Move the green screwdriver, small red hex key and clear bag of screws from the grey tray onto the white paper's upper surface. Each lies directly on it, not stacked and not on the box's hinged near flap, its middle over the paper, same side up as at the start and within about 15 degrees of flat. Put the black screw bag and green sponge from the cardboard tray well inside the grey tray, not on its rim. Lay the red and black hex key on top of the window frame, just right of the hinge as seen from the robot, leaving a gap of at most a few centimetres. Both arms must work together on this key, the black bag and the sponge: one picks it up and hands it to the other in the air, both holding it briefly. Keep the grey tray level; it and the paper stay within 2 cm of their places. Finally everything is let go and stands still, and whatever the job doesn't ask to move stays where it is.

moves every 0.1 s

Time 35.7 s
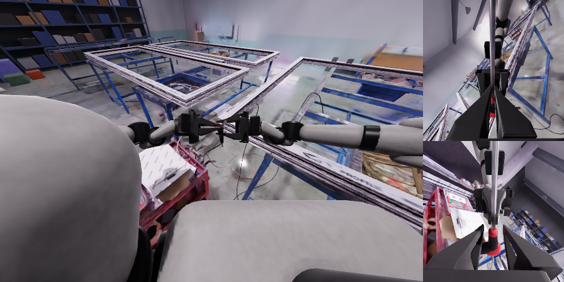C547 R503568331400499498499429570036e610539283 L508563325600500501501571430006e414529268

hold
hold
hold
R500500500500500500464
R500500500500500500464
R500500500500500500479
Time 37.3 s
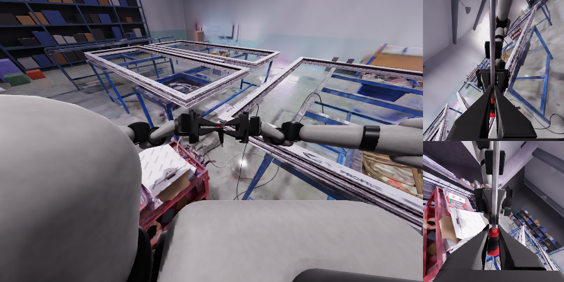C547 R503568331400499498499428570016e610539283 L509563325600500501501571430008e414529268

L500499500500500500523
L500499500500500500517
R500498499
R500498499
R499498499
R499498499
R500498500
hold
R500498500
R499498500
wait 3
R514499500e504495494
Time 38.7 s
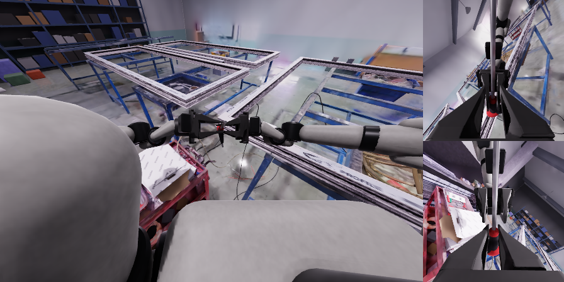C547 R503568331400499498499428570016e610539282 L509563325600500501501571430027e414529268

R541500500e510489483
R551502501e511487480
R531502505e506491488
R508497502
R498495499
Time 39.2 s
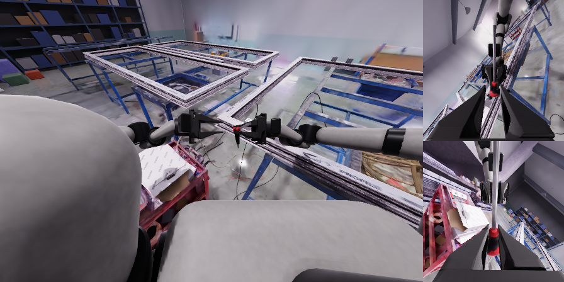C547 R518571332400501500500429571016e613535277 L509563325600500501501571430027e414529268

R498495499
R498495499
R498495499
R499496499
R499496500
R499497500
hold
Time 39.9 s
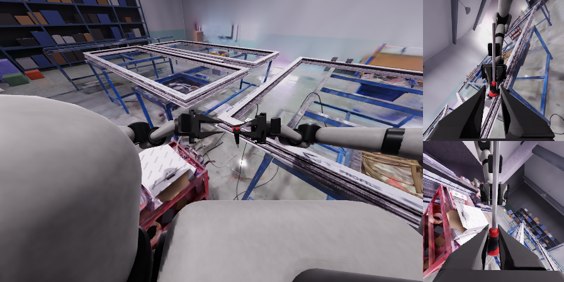C547 R517570332400500500500429570016e613535277 L509563325600500501501571430027e414529268

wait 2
R500501502500500498490e500496500
R499505505500501491490e499489499
R500511510500503483490e498480497
R504515515500504476490e496471494
R510517516499505471490e495465491
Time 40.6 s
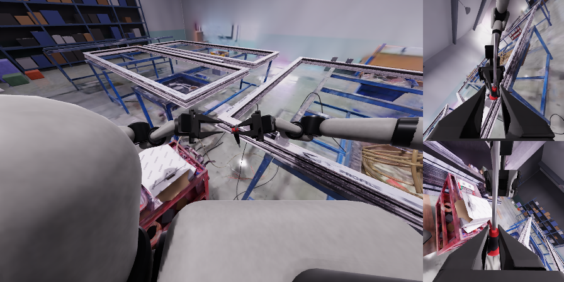C547 R517575335403525501483431571016e612528276 L509563325600500501501571430027e414529268

R519516519498508467490e494461487
R529514518497510466490e493460482
R536509514496511467490e492462480
R542504511495513469490e492465478
R543499507495513474490e492470477
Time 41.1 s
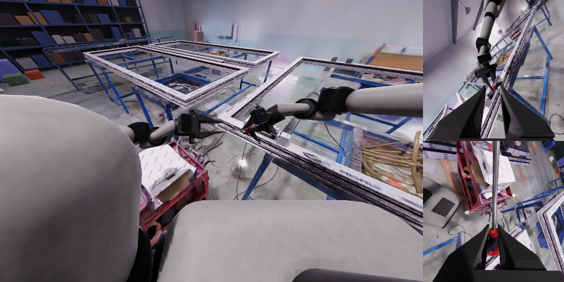C547 R532582342434574512463454581016e608511268 L509563325600500501501571430027e414529268

R540496503495512479490e493476479
R533496501495510484490e495483483
R522495501497507490490e497489489
R511498500499504496490e499495494
R506501499
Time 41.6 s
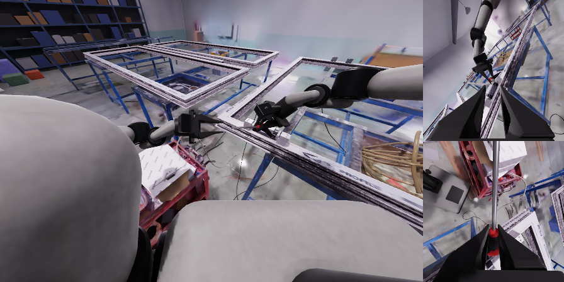C547 R542581343451586515464465587016e606505262 L509563325600500501501571430027e414529268

R504503498
R504502499
R504502500
R503500500
R502499501
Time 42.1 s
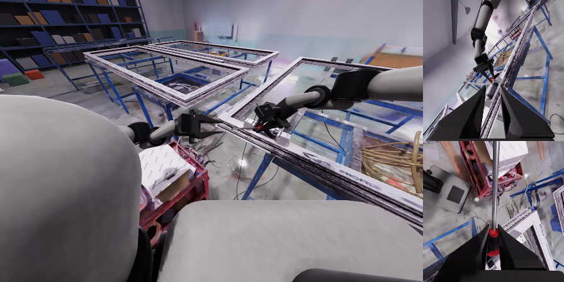C547 R543581343451586514465466587016e606505262 L509563325600500501501571430027e414529268

hold
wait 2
R509503503499503499490e500499499
R533512509496513495490e501499498
R567523514491526491490e501500496
R598530512487537488490e502500493
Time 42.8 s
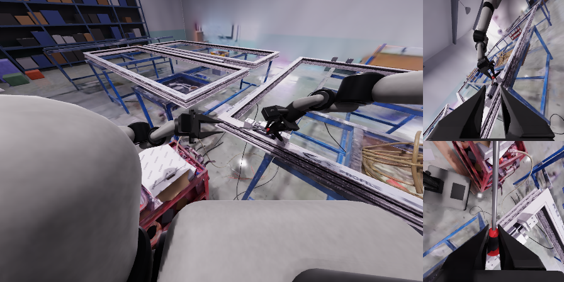C547 R561589346463591517486476596016e606505261 L509563325600500501501571430027e414529268

R616533499485543486490e502501492
R620530482484544486490e502501491
R613523467483543487490e502501492
R597514460485539489490e502500493
R572507462489530491490e501500494
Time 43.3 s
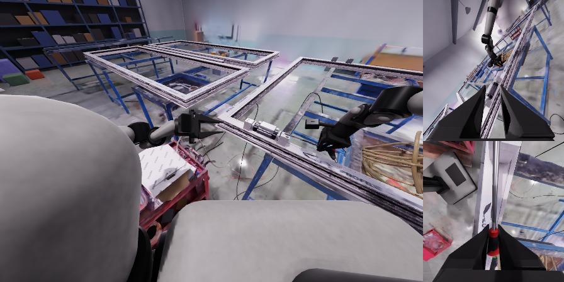C547 R617602334497600505555498584016e607506257 L509563325600500501501571430027e414529268

R542502475493518495490e501499497
R515499491497506499490e500499499
R502498500
R499498501
R499498501
R499498502
R500498502
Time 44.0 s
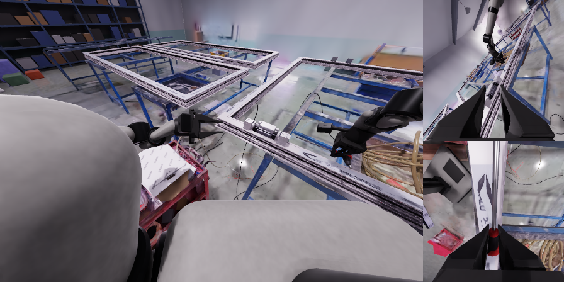C547 R625603329500600500564500577016e608506256 L509563325600500501501571430027e414529268

hold
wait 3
R498510500e501502505
R494529501e502508514
R493536500e503511517
R494523498e502507510
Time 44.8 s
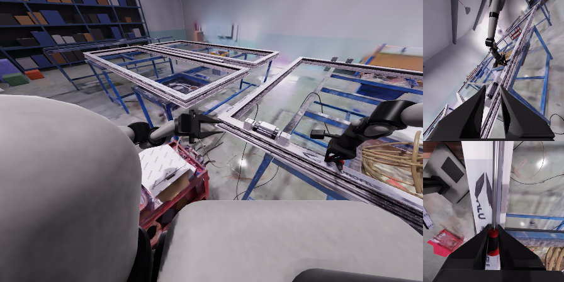C547 R624612328500600499564501577016e608509260 L509563325600500501501571430027e414529268

R498504502
R499499503
R499499503
R499499503
R499499503
R499499502
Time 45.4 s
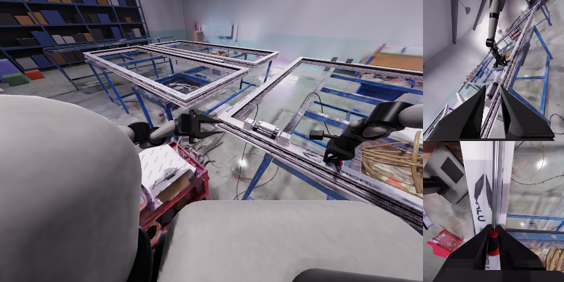C547 R623612329500600499564500577016e608509260 L509563325600500501501571430027e414529268

hold
hold
R500499501500499500518
R500499500500499500518
R500479500500500500516
R500459499
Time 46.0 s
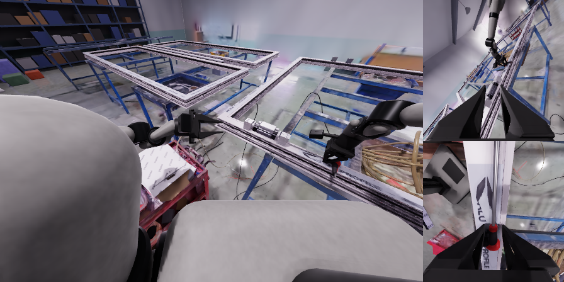C547 R623609330499600500563501578033e608508259 L509563325600500501501571430027e414529268

R501446502
R502446500
R501469497
R501489497
R500501494
